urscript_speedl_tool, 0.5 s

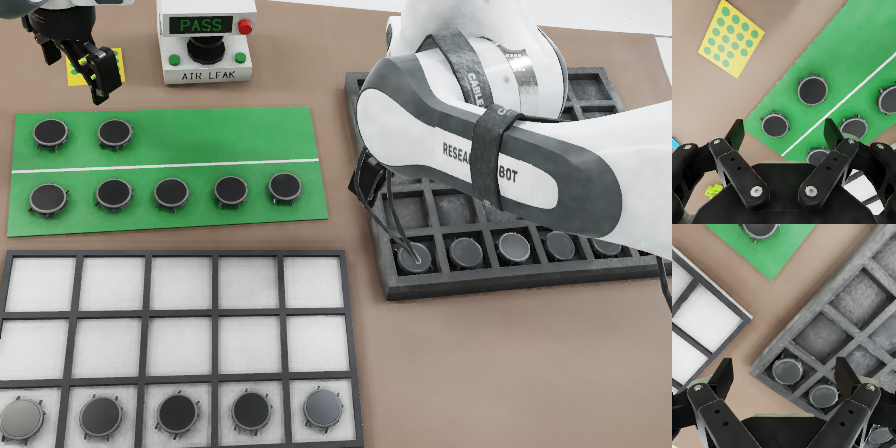R 172 719 501, 0 100 0, 66 0 75, 87. L -229 759 647, -2 100 3, 77 3 -64, 87. Camera 858, 13 85 51, 99 -15 0

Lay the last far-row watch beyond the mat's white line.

speedl(in_tool([0.000, 0.000, -0.001, 0.00, 0.00, 0.00]), a=5) # right
rq_move(0) # right
speedl(in_tool([-0.046, -0.035, -0.030, 0.00, 0.00, 0.00]), a=5) # left
rq_move(1) # left
